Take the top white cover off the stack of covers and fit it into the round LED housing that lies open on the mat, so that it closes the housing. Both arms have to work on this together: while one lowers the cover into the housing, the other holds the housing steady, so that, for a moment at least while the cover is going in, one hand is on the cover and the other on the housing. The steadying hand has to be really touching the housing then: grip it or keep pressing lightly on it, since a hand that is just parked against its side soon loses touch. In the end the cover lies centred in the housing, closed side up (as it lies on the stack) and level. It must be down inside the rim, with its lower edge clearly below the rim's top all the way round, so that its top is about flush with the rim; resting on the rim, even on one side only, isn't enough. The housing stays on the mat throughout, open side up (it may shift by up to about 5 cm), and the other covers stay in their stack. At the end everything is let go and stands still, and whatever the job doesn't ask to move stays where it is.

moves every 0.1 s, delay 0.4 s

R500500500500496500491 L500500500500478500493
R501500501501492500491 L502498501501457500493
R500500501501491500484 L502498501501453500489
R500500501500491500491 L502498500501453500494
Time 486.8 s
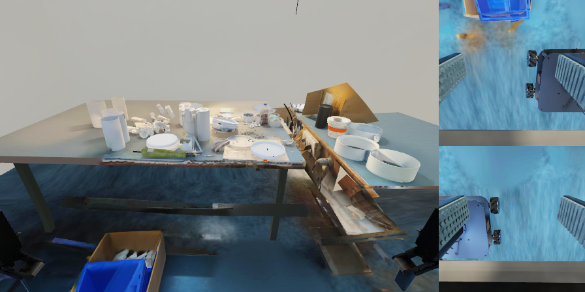C526 R610623320499600501600501501085 L392622315499600500600501500086 E500526

R501499502500491500486 L502498500500452500490
R501499502501491500491 L502498501501452499494
R501500501501491499486 L502499501501453499491
R500500501501491499493 L502499500500453500495
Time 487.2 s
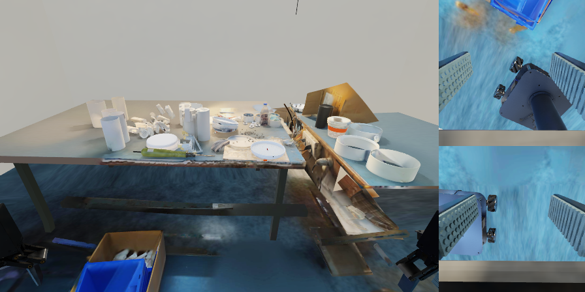C526 R610623320499600500599501514066 L392622315499600500575501566073 E500526

R500500502500491500486 L502498501500452500490
R501500502500491500492 L503498501501453500494
R501500501501491500485 L503498500501453500490
R500499501501491500492 L502498500501453500494
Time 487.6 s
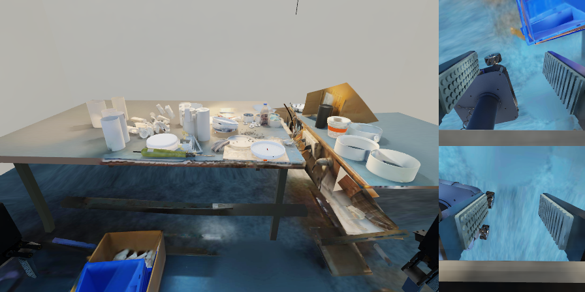C526 R609623320499600500597501526051 L391622315499600500517500599063 E500526

R501499502501491500486 L502498501501452500490
R501500502500491500493 L502498501501453500495
R500500501500491500486 L502498501501453500490
R501500501501492500492 L502498501500453499494
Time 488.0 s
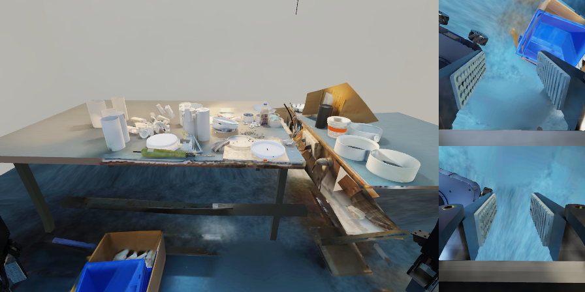C526 R609623320499600500591501540029 L391622315499600500436500577049 E500526

R497494510504489503495 L504493510503470493500
R492488519507485507500 L507487519507487488500
R487481530508485509500 L509479531508490486500
R484475539508486509500 L510473541508489485500
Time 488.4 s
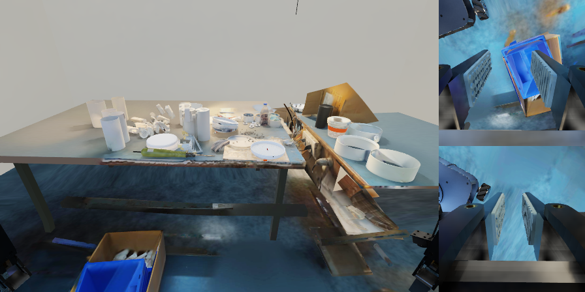C526 R609623320499600500586501551015 L391622315499600500402500521039 E500526

R481472542509485508500 L512471544507490485500
R482473541509485508500 L512471543506491485500
R482472541510485508500 L512471543506490485500
R481472541511486507500 L512471543506490484500
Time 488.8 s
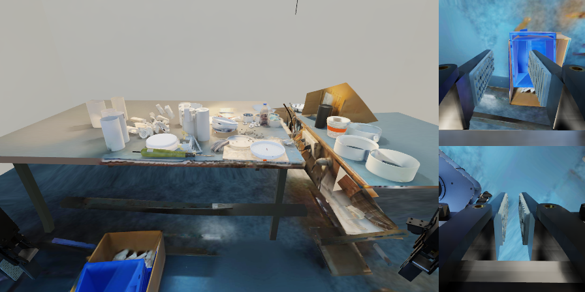C526 R606616327488599507574504567011 L393615327515598509401516497037 E500526

R481473542511486506500 L512470544505491484500
R482473541511486506500 L512470543504492484500
R481472541512486506500 L513470543504492483500
R482472541513487506500 L513470543504492482500
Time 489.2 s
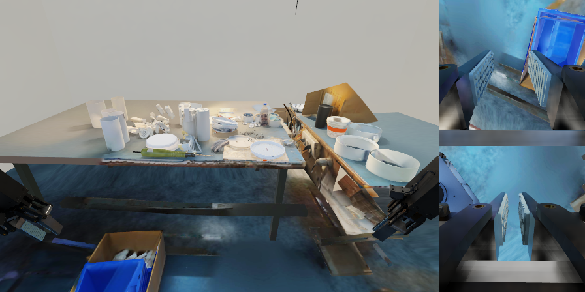C526 R597604344473595516556502583011 L397603346534591522409538484037 E500526

R482473541513487506500 L513470543503493482500
R482473541513487506500 L513470543502493482500
R485478533514488505500 L512475534502493482500
R490484524514489504500 L510481524502494483500
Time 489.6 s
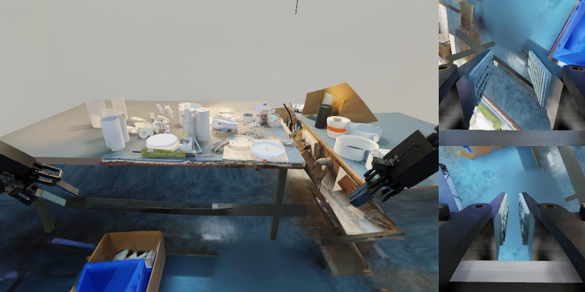C526 R588591363458587526535489593011 L401590367554577535427563474037 E500526

R496492512508494503500 L506489512501497490500
R500498504 L503495503501500497500
L503496499
L503496499
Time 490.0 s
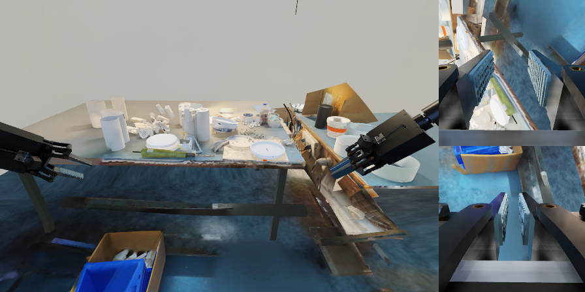C526 R581581377446577533517472594011 L406581382568560543449580469037 E500526

L504496500
R502500501 L504496500
L502498500
hold
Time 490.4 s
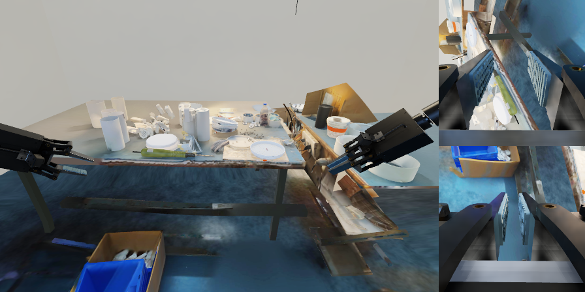C526 R581581378445576534517471594011 L405581383569558544451582469037 E500526

B505500501
B510500501
B514499500
B518499500
B518499500
B519499500
B519499500
B519499500
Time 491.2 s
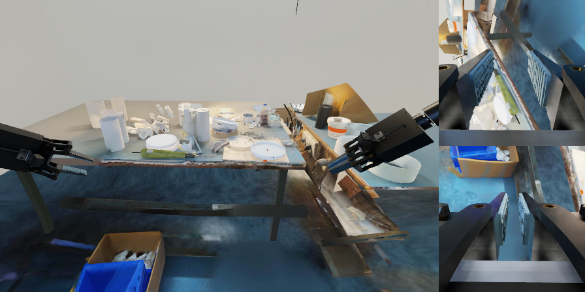C526 R580583380444576533516470594011 L404582381568558545452582468037 E500526

B519499500
B519499500
B519499500
B519499500
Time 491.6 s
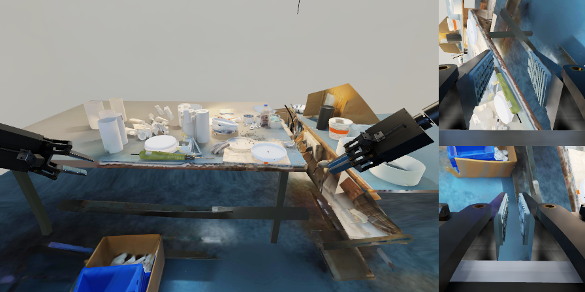C526 R581582377445576534518470594011 L405581382569558544452582469037 E500526

B518498500
B518498500
B518498500
B519498500
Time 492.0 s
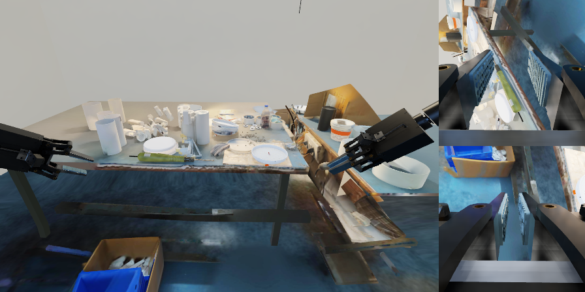C526 R580582378445576534518470594011 L404582383569558544452582469037 E500526

B519499500
B519499500
B519499500
B519498500
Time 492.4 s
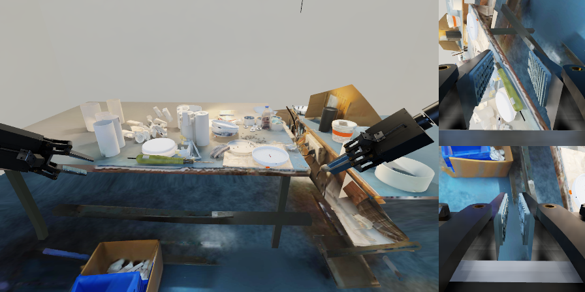C525 R579580378445576534518470594011 L403579383569558544452582469037 E500526

B519498500
B519498500
B518498500
B518499500
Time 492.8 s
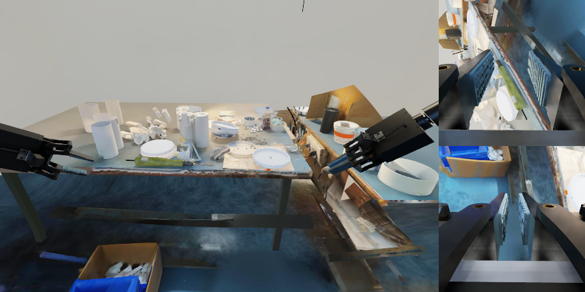C526 R580587378445576534517470594011 L404586382569558544452582469037 E500526

B518499500
B519499500
B519498500
B519498500
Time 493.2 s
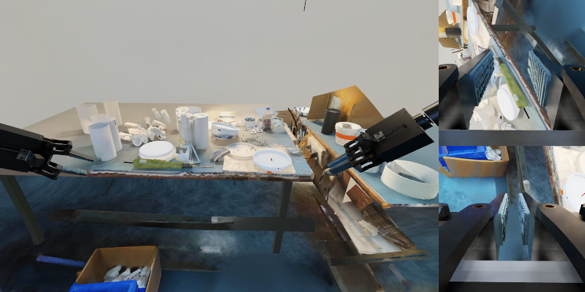C526 R580582379444576533516470594011 L404581380568558545452582468037 E500526

B519498500
B519498500
B519499500
B519499500
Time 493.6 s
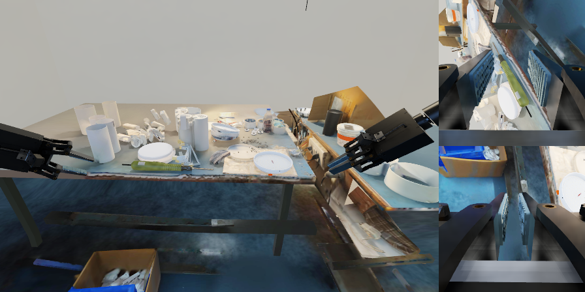C526 R579581380444576534517470594011 L403580383569558544452582469037 E500526

B518499500
B518498500
B518498500
B519498500
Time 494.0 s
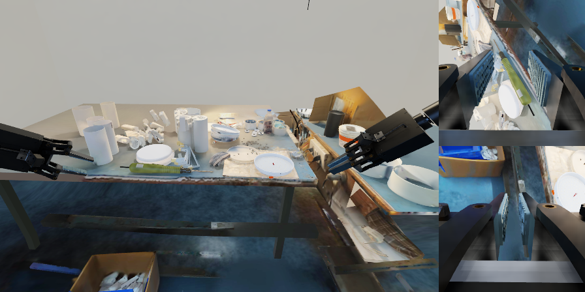C526 R580582377444576534517470594011 L404582380568558545452582468037 E500526

B519498500
B519499500
B519499500
B519499500
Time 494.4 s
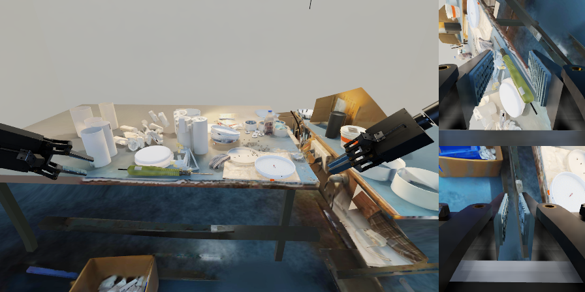C526 R580581379445576534518470594011 L403580383569558544452582469037 E500526

B519498500
B519498500
B518498500
B518498500
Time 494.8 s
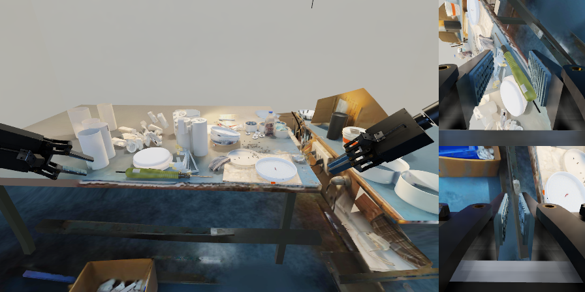C526 R581581378444576534517470594011 L404581382569558544452582469037 E500526

B518499500
B519499500
B519499500
B519499500
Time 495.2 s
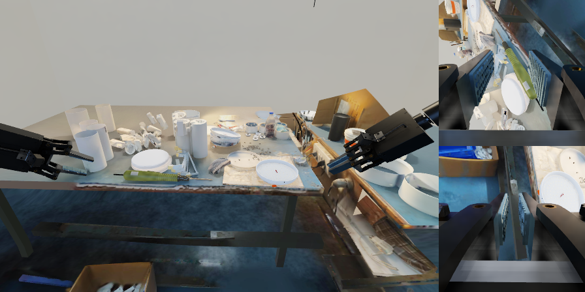C526 R580582380445576534517470594011 L403581384569558544452582469037 E500526

B519498500
B519498500
B519498500
B519498500
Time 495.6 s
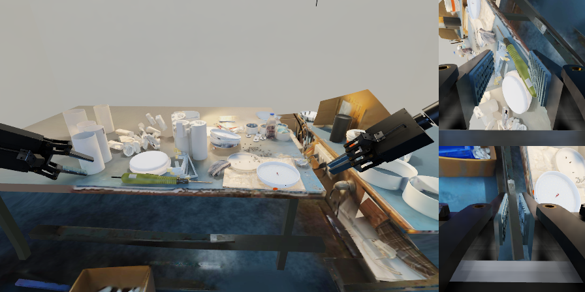C526 R584583382444576534517470594011 L408582385569558544452582468037 E500526

B518499500
B518499500
B518499500
B519498500
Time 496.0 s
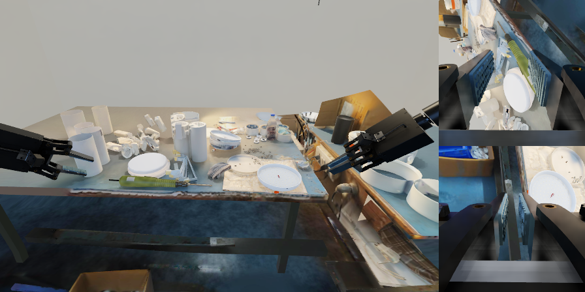C525 R582579379444576533516470594011 L405579380568558545452582468037 E500526

B519498500
B519498500
B519498500
B519499500
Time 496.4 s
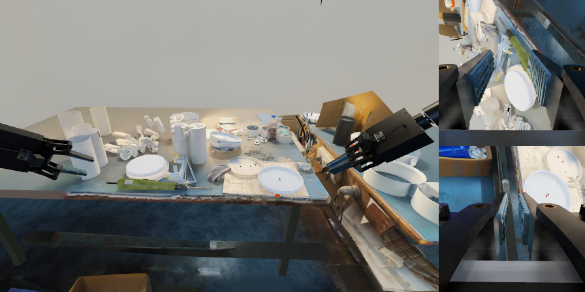C526 R579576377445576535518470594011 L403576383569558544451582469037 E500526

B519499500
B519499500
B519498500
B518498500
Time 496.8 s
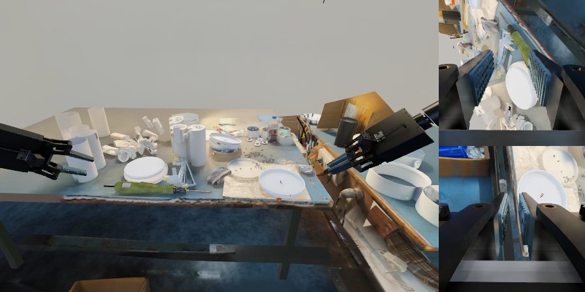C526 R582579381444576534517470594011 L406578385569558544452582469037 E500526

B518498500
B518498500
B519499500
B519499500
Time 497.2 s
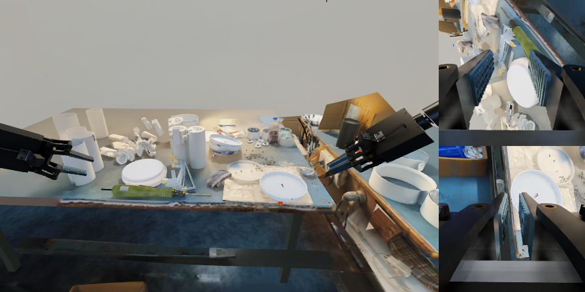C526 R580580379444576534516470594011 L404579382568558545452582468037 E500526

B519499500
B519498500
B519498500
B519498500
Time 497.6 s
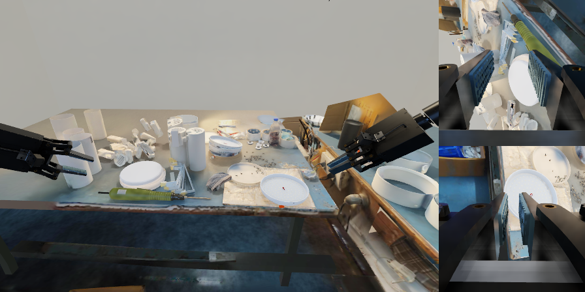C526 R583577378445576535518470594011 L406577383569558544451582469037 E500526

B519498500
B519499500
B518499500
B518499500
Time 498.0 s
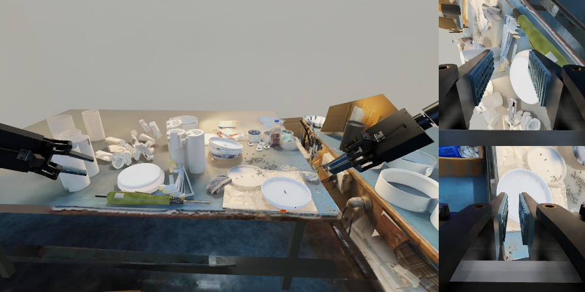C526 R579581380444576534517470594011 L403581383569558545452582468037 E500526

B518498500
B519498500
B519498500
B519498500
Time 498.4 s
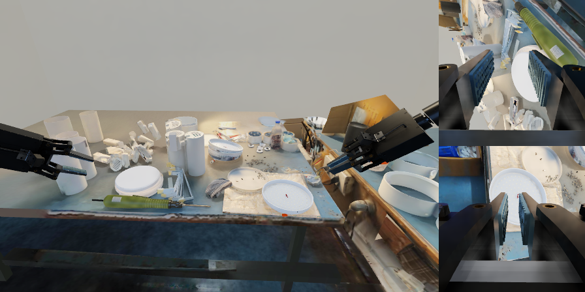C525 R582579380444576534517470594011 L406578383568558545452582468037 E500526

B519499500
B519499500
B519499500
B519498500
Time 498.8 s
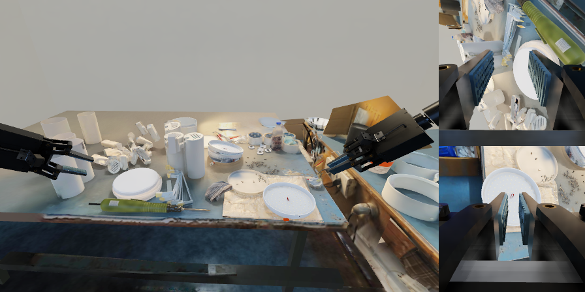C526 R579581379444576534517470594011 L403581382569558544452582469037 E500526

B518498500
B518498500
B518498500
B519499500
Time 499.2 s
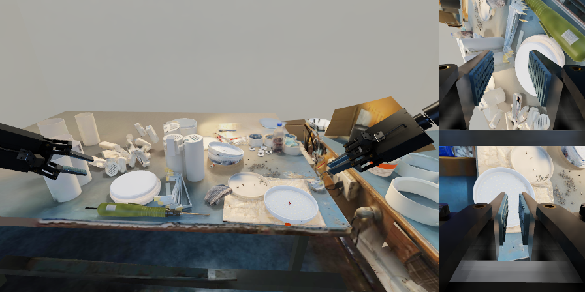C526 R581580380445576534517470594011 L404579384569558544452582469037 E500526

B519499500
B514499500
B509499500
hold
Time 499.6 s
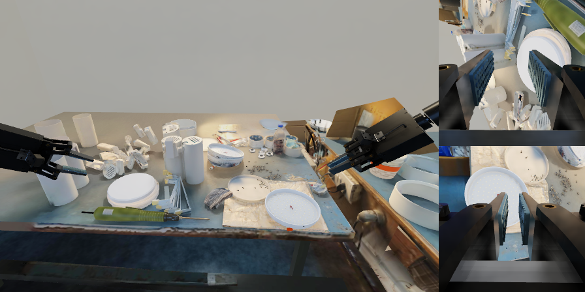C526 R579581377445576534518470594011 L403581382569558544451582469037 E500526

hold
hold
hold
L503505507
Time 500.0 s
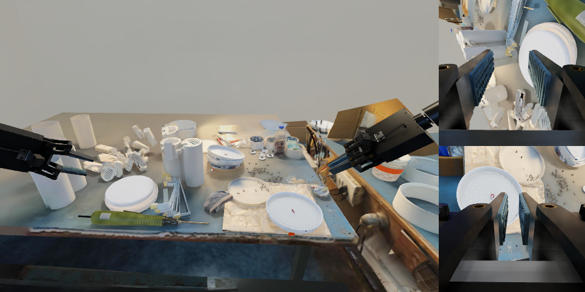C526 R580582377445576534517470594011 L403582381569558544452582469037 E500526

L512518526
L524536545
L535551553
L540560551
L537555539
L526538523
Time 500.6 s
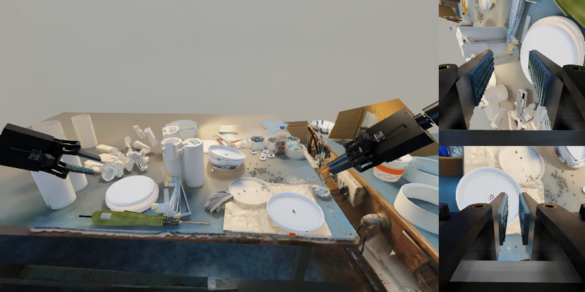C526 R579582377444576534517470594011 L408589391569557545452582469037 E500526

L512515509
L503503502
L500500500
hold
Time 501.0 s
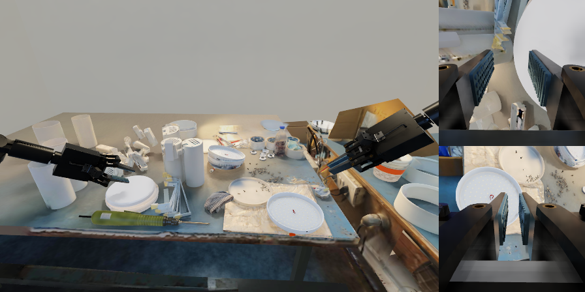C526 R580582377445576534517470594011 L421609407569558544451582469037 E500526

hold
hold
L500501500
L499502500
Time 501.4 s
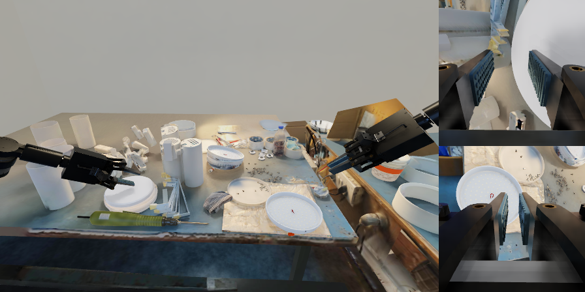C526 R580582377445576534517470594011 L423612408569558543451582469037 E500526

L499502501
L499503501
L499503501
L499502500
L499502500499499500500
L500502501
L500502501
L499502501
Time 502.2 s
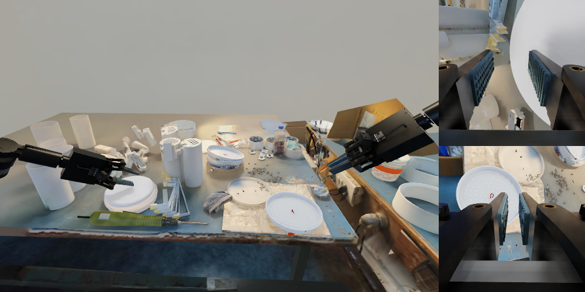C526 R580582377445576534517470594011 L422612409569558544451582469037 E500526

L499502500
L500502500
L500503500
L500503500
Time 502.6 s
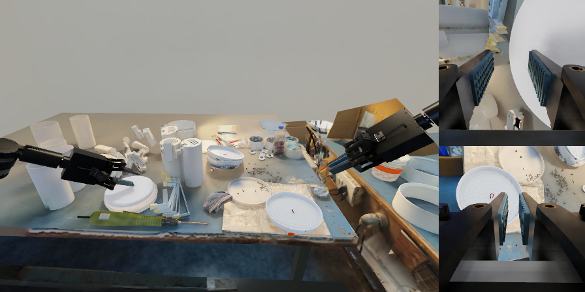C526 R580582377445576534517470594011 L422613409569558544452582468037 E500526

L500502500
L500502500
L500503500
hold
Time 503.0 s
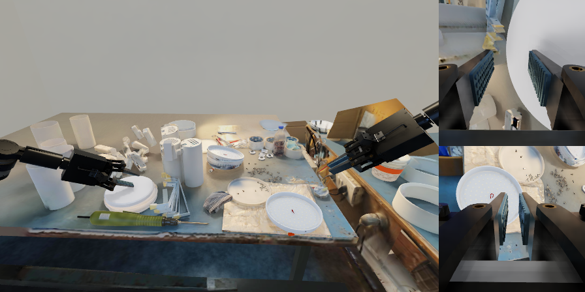C526 R580582377445576534517470594011 L421614409569558544452582468037 E500526

hold
hold
hold
hold
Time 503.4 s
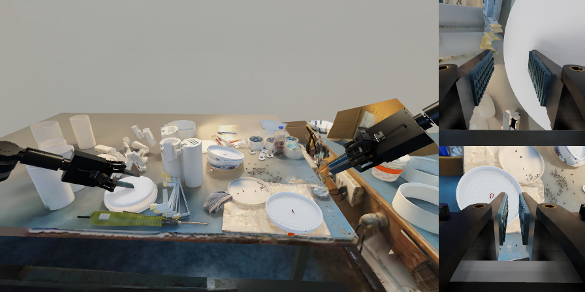C526 R580582377445576534517470594011 L421615409568558544452581468037 E500526

hold
L500501500
L499502500
L496502497
L492501495
L494501497
L495501497
L493501496
L492501496
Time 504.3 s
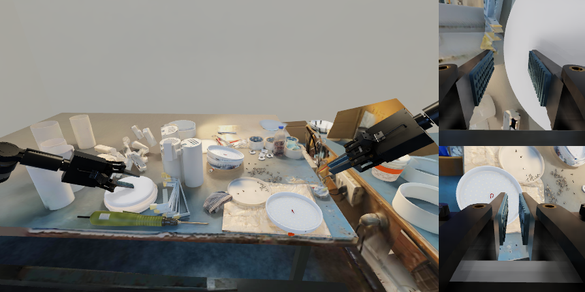C526 R580582377445576534517470594011 L420615409569557544452582468037 E500526

L493501496
L496500497
L496500497
L495501497
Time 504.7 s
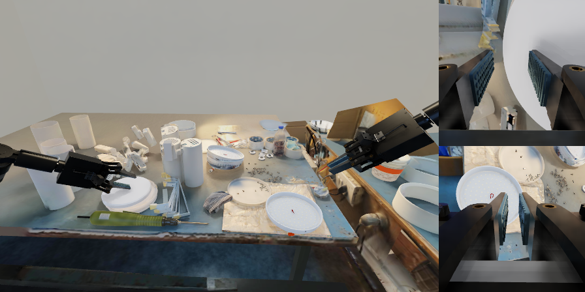C526 R580582377445576534517470594011 L418615408569557545452582469037 E500526

L495501497
L496501498
L496501498
L498496499
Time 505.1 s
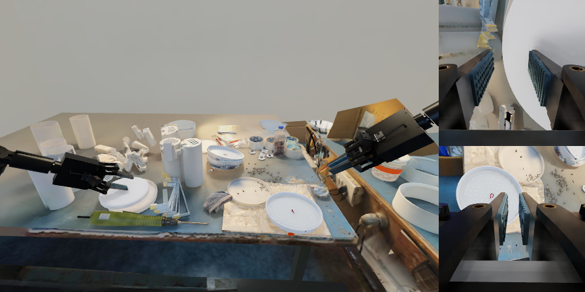C526 R580582377445576534517470594011 L416615406569557544452582469037 E500526

L499493499
L500491500
L500491500
L500495500
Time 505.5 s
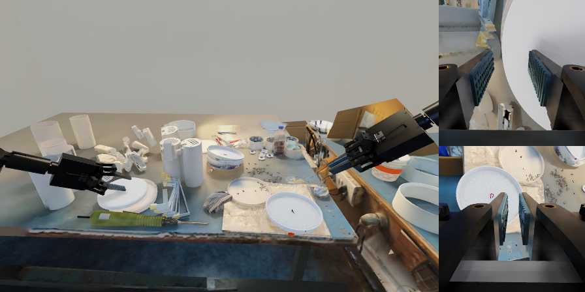C526 R580582377445576534517470594011 L415615405569557544452582468037 E500526

hold
hold
hold
L492501496500501499500
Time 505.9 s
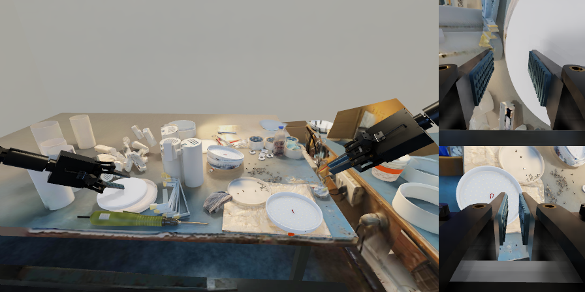C526 R580582377445576534517470594011 L415613405569558544452582468037 E500526

L474504486501503495500
L454503476502504492500
L443499471504503490500
L447494473507502490500
L462495482505501494500
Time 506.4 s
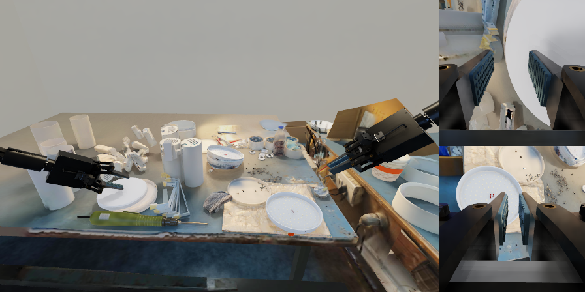C526 R580582377445576534517470594011 L411612402572555542453584471037 E500526

L484498492502500498500
L497499499
hold
hold
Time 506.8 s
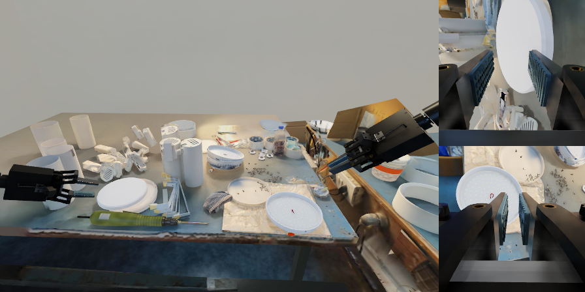C526 R579582377444576534517470594011 L391612392579544543462590478037 E500526

hold
L503505501501500498500
L506510503501501497500
L507513503501501497500
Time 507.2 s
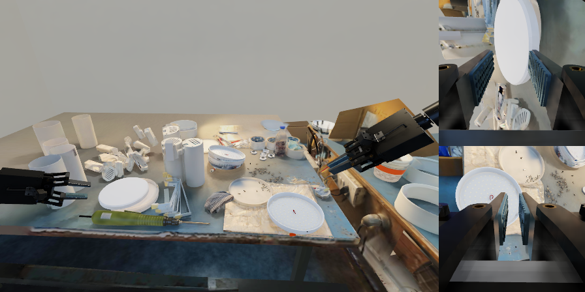C526 R580582377445576534517470594011 L389612391579543544463590479037 E500526

L505508502
L502509500501500498500
L500512500
L500514500500500498500
L500508500
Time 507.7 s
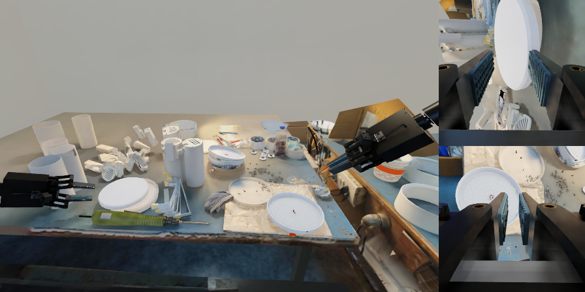C526 R580582377445576534517470594011 L392616392581539543466592481037 E500526

L502508501501500498500
L504510502
L505508502
L506504503
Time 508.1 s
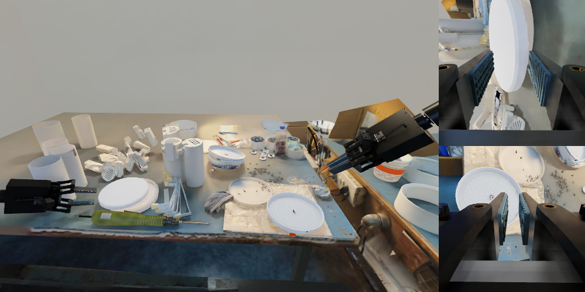C526 R580582377445576534517470594011 L391619392582537544468593482037 E500526

L508501504
L510500505
L509500505
L508500504
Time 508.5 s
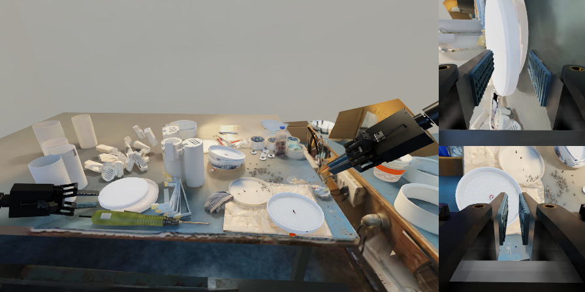C526 R580582377445576534517470594011 L393622393583535544469594483037 E500526

L507500503
L505500503
L502497502501500498500
L501495500501500497500
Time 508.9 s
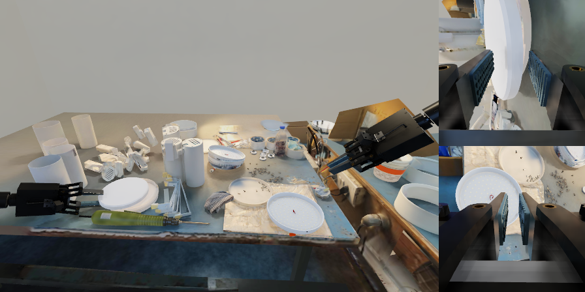C526 R580582377445576534517470594011 L396623395582535545469594483037 E500526

L499491499502499495492
L499487499504500493492
L498485500504500492488
L499484500504500492495
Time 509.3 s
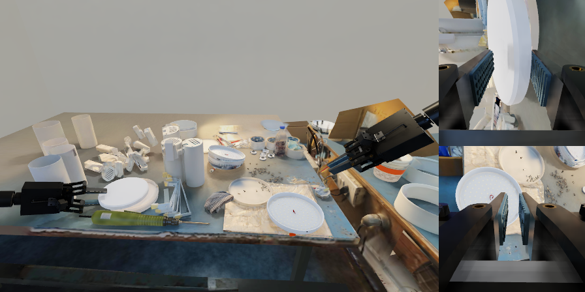C526 R580582377445576534517470594011 L398622396583533545471594484037 E500526

L500491500502500496473
L500498500500500499477
L500500500500500500485
L500500500500500500485
